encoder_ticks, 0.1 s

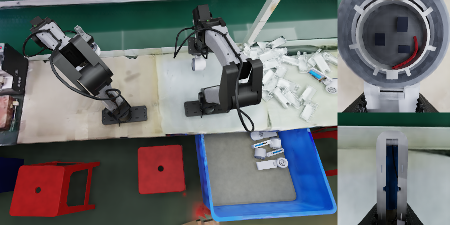R joints 7 67 45 -51 3 8, 239 -166 99, 30 -2 -95, -3 -100 1, 20. L joints 39 87 64 -60 14 75, 241 331 108, 23 -13 -96, -60 -80 -3, 41. Camera -247 12 859, 27 -3 -96, -10 -100 0
2125,2811,2564,1473,2081,2135,20,2496,3043,2771,1360,2212,2907,41

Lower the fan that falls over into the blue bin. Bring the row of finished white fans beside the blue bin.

1992,2768,2584,1413,2052,2041,0,2409,2962,2708,1353,2201,2758,0
